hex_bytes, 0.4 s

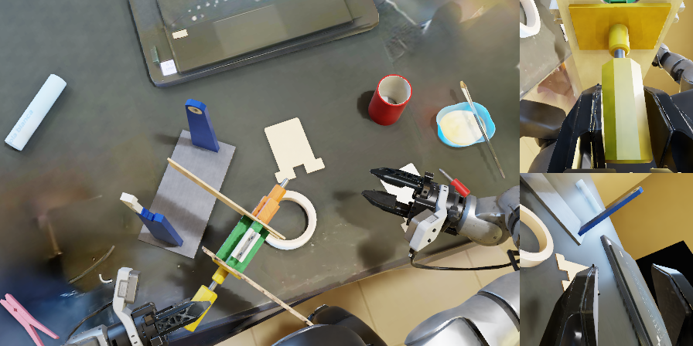R 170 851 251, -94 5 35, 16 -83 54, 38. L -79 834 73, 91 1 41, 11 -97 -22, 26. Camera 979, 0 95 30, 100 0 0

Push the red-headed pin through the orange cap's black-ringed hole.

6E47AA6557C25EAAD786283681E81183B7F0874FFF
